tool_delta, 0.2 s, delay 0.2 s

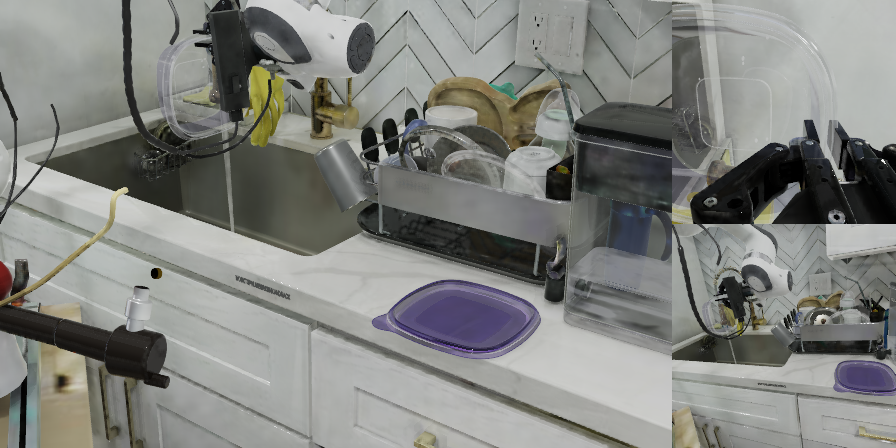R -211 293 1469, -72 10 69, -9 -100 5, 16. Camera 557, 0 39 92, 100 0 0

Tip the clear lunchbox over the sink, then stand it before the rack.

R499499501499500502485
